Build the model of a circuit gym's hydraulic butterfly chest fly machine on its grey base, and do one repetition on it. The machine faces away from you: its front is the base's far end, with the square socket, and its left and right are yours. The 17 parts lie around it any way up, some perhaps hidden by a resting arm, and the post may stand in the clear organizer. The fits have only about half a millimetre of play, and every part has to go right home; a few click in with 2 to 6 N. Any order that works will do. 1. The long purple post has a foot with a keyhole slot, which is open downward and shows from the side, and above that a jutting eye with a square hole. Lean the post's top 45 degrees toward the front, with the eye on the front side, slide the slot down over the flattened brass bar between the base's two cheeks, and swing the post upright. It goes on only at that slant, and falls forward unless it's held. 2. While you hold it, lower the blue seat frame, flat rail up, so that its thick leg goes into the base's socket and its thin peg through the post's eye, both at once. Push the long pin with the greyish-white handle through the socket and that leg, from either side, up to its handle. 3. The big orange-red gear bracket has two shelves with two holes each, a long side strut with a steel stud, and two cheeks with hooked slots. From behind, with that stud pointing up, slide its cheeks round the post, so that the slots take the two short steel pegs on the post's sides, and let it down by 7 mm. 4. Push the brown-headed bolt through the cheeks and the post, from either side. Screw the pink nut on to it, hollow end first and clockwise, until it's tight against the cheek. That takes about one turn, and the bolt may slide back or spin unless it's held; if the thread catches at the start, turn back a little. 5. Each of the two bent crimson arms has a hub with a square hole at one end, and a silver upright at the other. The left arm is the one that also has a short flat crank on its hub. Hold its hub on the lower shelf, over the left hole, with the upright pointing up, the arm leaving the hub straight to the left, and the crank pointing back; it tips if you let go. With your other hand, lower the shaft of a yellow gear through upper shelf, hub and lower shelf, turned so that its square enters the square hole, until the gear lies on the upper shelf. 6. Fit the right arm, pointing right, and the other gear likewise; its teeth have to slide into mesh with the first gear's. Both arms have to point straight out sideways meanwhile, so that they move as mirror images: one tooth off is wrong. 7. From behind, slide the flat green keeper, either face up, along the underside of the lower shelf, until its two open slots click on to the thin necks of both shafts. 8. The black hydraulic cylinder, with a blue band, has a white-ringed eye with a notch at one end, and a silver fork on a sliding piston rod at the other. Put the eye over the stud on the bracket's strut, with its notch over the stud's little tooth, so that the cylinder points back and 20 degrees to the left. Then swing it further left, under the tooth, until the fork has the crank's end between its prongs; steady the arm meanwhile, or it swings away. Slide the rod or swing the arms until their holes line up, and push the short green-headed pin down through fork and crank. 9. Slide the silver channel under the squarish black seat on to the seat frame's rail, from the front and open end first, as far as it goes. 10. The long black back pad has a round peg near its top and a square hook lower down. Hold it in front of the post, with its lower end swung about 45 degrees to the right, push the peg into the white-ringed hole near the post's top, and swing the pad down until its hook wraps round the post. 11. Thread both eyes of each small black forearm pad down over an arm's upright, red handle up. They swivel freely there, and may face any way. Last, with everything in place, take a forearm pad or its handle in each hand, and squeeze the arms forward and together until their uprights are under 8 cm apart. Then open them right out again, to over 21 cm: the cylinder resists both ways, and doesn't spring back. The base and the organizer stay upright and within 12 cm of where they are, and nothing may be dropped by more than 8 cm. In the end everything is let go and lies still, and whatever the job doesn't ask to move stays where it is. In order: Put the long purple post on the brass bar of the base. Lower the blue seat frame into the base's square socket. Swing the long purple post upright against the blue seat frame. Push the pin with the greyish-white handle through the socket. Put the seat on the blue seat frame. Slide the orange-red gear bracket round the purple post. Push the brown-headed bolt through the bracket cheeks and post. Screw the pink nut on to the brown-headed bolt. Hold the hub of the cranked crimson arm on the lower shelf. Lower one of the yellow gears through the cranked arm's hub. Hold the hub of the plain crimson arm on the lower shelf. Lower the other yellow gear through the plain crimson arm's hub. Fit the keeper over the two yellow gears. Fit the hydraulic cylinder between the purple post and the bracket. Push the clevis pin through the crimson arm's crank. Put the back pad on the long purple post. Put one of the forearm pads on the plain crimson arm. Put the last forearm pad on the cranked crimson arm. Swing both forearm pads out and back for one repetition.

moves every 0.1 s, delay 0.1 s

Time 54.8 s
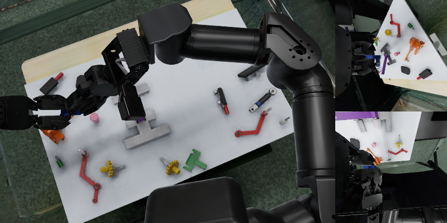C573 R438703309438571467432430478012e561655324 L433709312567571522497473596018e392664212

R499498501
R499498501
R499498501
R499498501
L492493498
L485486496
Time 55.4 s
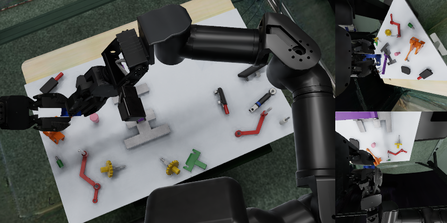C573 R438703309438571466431431478012e561655324 L433709312567571521497473596023e392663212

L481482496
L482482495
L489488497
L495495500
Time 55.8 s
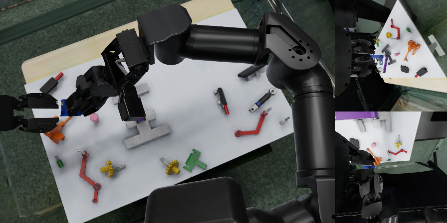C573 R438703309438571466432430478012e561655324 L427703310567571522497473596023e392662211

hold
hold
hold
hold
R508500503498505506490 L504500502496493498521
